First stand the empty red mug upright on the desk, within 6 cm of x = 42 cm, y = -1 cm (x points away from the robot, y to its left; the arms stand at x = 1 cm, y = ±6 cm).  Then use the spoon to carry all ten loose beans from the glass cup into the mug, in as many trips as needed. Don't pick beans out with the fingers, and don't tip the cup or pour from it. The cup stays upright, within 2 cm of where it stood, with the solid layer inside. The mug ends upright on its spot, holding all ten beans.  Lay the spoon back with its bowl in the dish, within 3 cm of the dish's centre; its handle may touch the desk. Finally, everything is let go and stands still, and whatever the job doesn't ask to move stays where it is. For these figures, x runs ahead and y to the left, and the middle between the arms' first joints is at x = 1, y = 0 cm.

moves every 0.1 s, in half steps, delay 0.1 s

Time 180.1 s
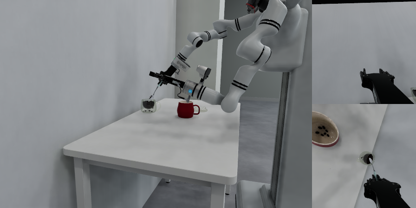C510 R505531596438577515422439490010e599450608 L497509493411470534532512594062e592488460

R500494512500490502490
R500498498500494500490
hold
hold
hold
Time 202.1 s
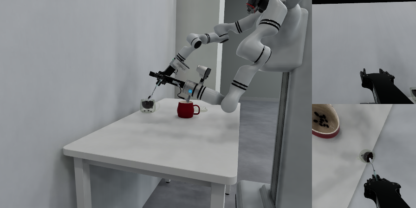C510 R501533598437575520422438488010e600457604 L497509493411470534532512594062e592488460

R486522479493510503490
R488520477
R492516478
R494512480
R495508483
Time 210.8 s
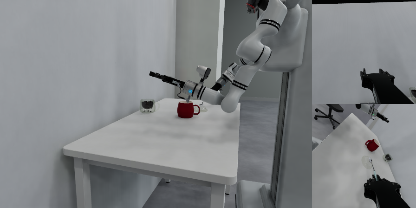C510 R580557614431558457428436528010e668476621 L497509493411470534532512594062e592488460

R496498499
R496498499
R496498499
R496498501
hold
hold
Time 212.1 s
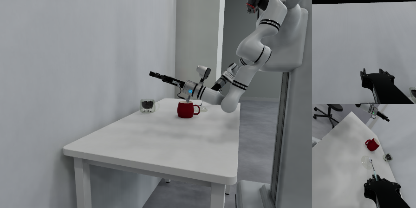C510 R579559613432560459428436526010e668477620 L497509493411470534532512594062e592488460

R499520494
R501514496
R499512494
R496512491
R497510493
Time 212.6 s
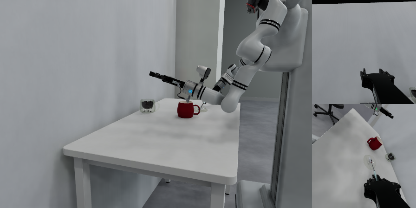C510 R578563612432562460427437526010e667478619 L497509493411470534532512594062e592488460

R497508493498500502490
R497508493
R496504491
R497500493498498502490
hold
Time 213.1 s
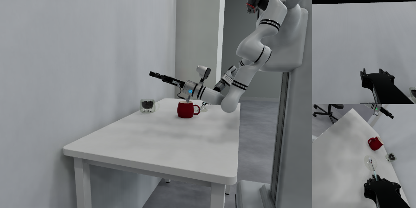C510 R578564610432561459428436526010e666480618 L497509493411470534532512594062e592488460

hold
hold
hold
hold
R500500500500500500516
R500500500500500500516
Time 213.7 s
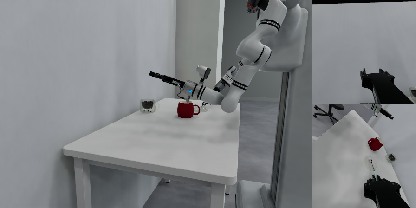C510 R578564610432560459428436526012e665480618 L497509493411470534532512594062e592488460

R500500500500500500513
hold
hold
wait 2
R504492503
R505484505
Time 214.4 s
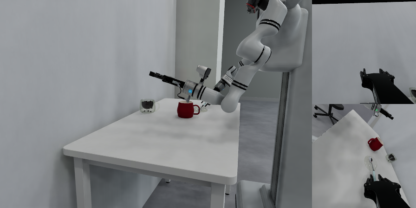C510 R577563610432560458428436527025e666479619 L497509493411470534532512594062e592488460

R514470511
R519458514
R527444518502500498511
R528434520502500498511
R528440520502500498516
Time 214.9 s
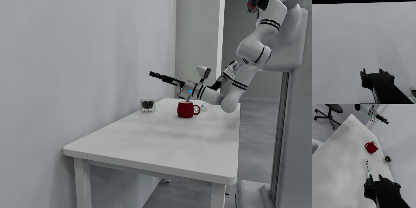C510 R581550612431559458428436527035e674474621 L497509493411470534532512594062e592488460

R527448518502500498511
R518466512502500498509
R512482509
R507494504
R504498503
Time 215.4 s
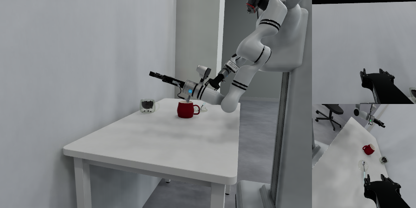C510 R584542614432560459428436527048e680467623 L497509493411470534532512594062e592488460

hold
hold
hold
hold
hold
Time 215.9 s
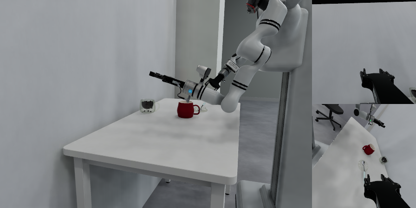C510 R584542614432560459428436527048e680467623 L497509493411470534532512594062e592488460

hold
hold
hold
hold
hold
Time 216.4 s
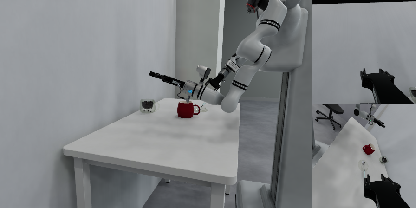C510 R584542614432560459428436527048e680467623 L497509493411470534532512594062e592488460

hold
hold
hold
hold
hold
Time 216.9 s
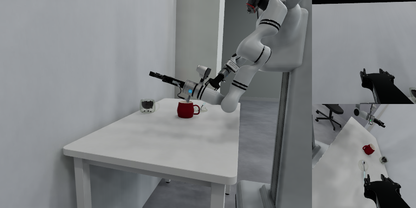C510 R584542614432560459428436527048e680467623 L497509493411470534532512594062e592488460

done
